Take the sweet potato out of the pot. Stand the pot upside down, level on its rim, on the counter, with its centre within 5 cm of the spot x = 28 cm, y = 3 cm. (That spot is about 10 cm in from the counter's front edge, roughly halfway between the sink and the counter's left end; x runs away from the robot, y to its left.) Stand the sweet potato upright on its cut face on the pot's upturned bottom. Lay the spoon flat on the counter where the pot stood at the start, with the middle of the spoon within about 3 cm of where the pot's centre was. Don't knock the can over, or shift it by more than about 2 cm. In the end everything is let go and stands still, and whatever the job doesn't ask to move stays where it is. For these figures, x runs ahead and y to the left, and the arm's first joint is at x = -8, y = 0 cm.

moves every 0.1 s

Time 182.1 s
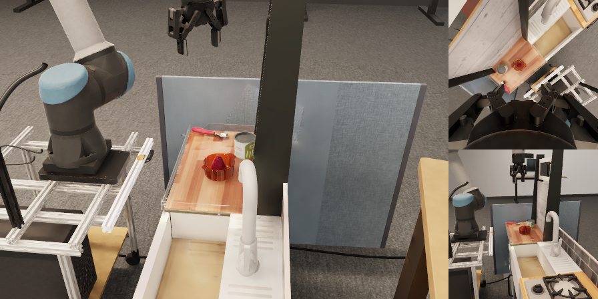C532 R487581485502600501425502434085

R502510501499502499460
R503520501497503499460
R506538503495507498460
R508554504493509497490
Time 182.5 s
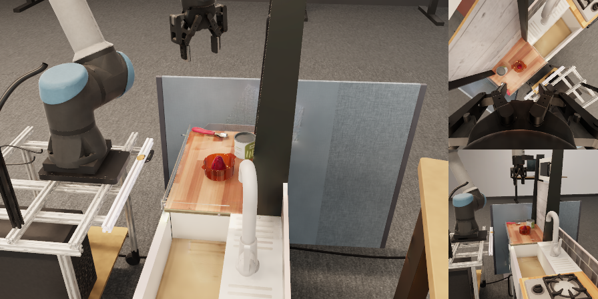C532 R488585485503600499423502436066

R511575505490513495464
R513591506488516494478
R514603507486518493491
R514610508485520493492
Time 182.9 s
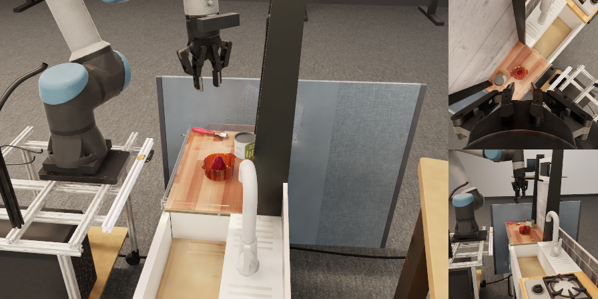C532 R492601486507599490417500445039

R513610509485520493500
R512608509485519493500
R510596508487516494500
R508586506489514495500
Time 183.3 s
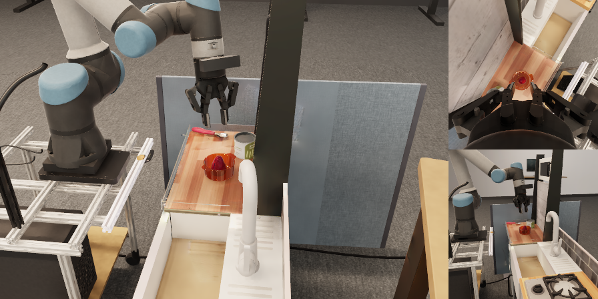C532 R496630487510596475408500460037

R504568504493510496500
R502554501495506498500
R499536501498504499500
R498523500
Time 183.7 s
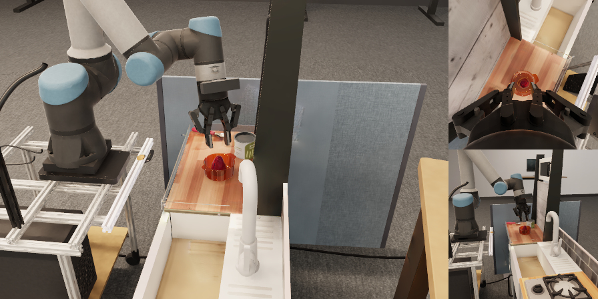C532 R498643488511595470406500466037

R498513501
R497507501
R497504501
R497503501
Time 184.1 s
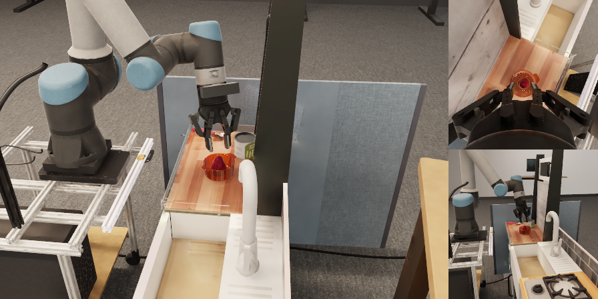C532 R498645488511595470406501467037

R498502501
R498502500
R499501500
hold
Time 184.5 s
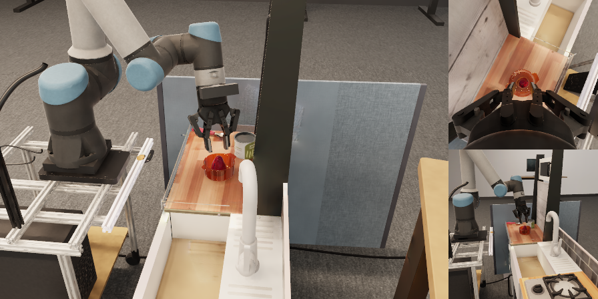C532 R497646488511595470405500467037

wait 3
R501508498
R501516497
R502524496
R501528496
R501526496
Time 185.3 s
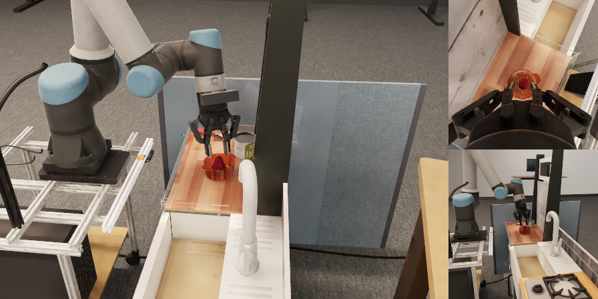C532 R497651487511595470406500467037

R501523497
R500516498
R500510499
R500505499
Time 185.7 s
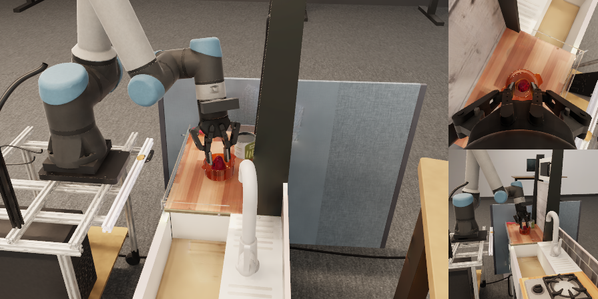C532 R498655487511595470406500467037

R500503500
hold
hold
hold
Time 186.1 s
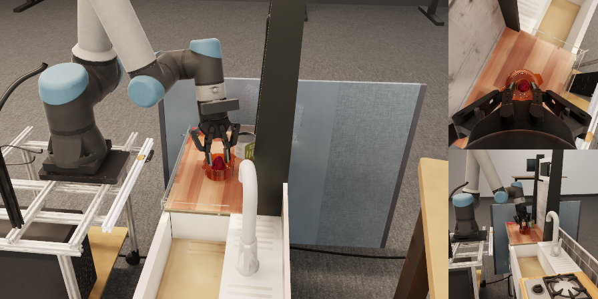C532 R498656487511595470406500467037

hold
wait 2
R500499500499500500463
R500499500499500500463
R500498500499500500463
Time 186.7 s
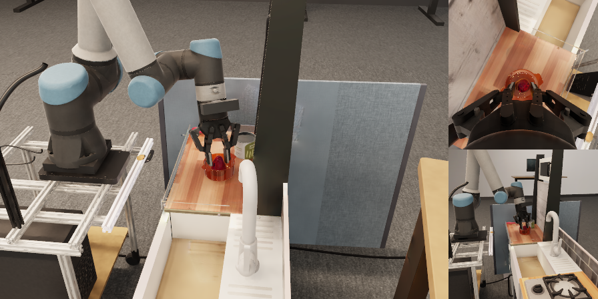C532 R497656487511595469405500467031

R500498500
R500492499500499500475
R500487499500499500476
R499475498500499500476
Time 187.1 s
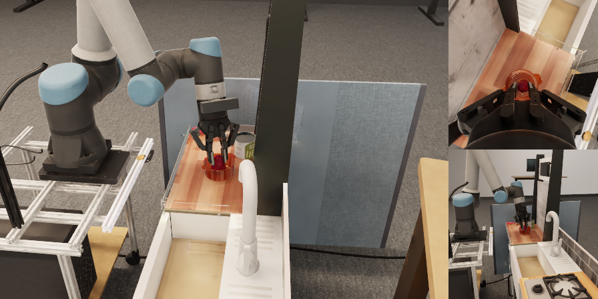C532 R497654487511595469406500467024

R498464497500500500476
R498462496
R499463496
R499472497
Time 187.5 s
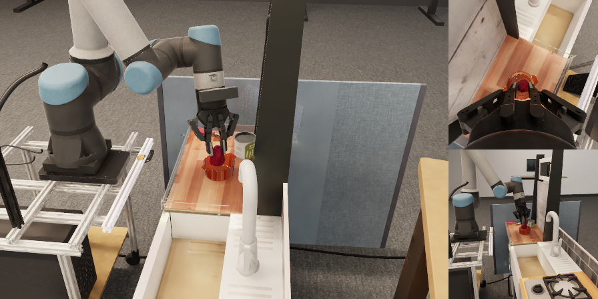C532 R497646486510595469406500467024

R500481498
R501489499
R501494499
R501496499
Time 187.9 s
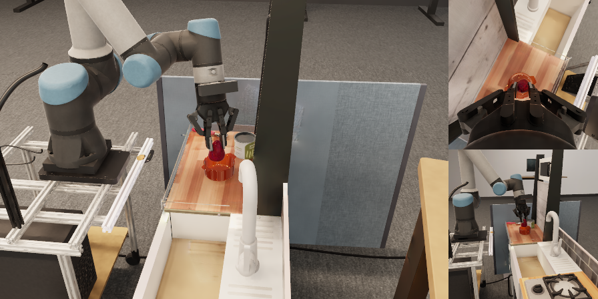C532 R496643486510595469406500467024

R501498499
hold
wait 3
R492501496500502500490
R485501492500504500490
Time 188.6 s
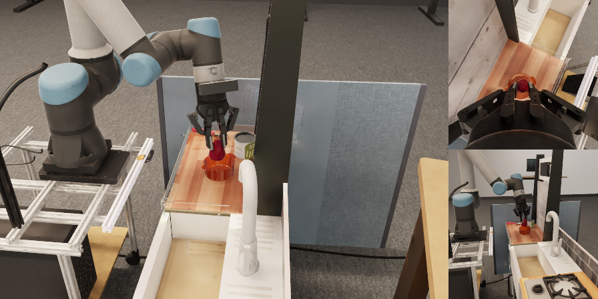C532 R496643485510595469405500468024

R471502483500508500490
R459502475500512500490
R461507461500517500490
R467511449501522500490
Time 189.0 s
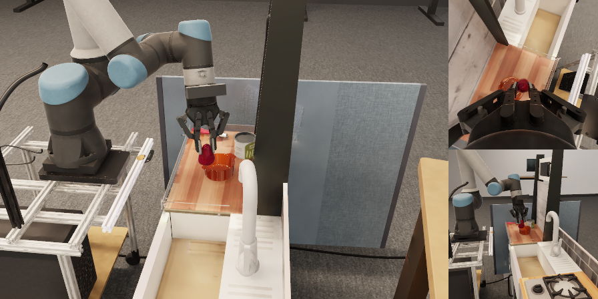C532 R489643479508595468403500476024

R478522455501519500490
R487531464500515500490
R492533478500510500490
R495532488500506500490
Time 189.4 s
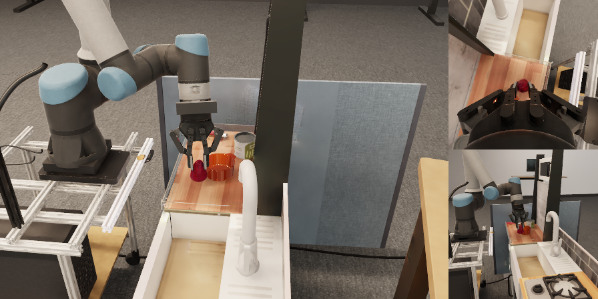C532 R485649470504595468401500490024

R497526495
R497520498
R498514500
R498509500
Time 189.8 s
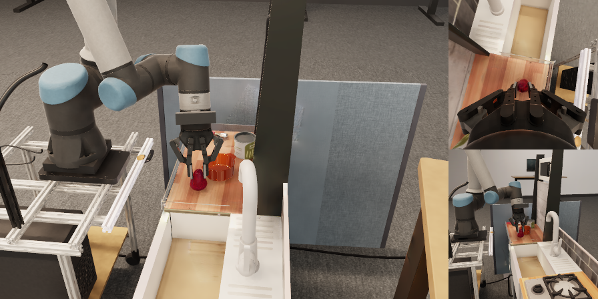C532 R485654468503595468400501492024

R498506500
R498503501
R498502501
R498502501
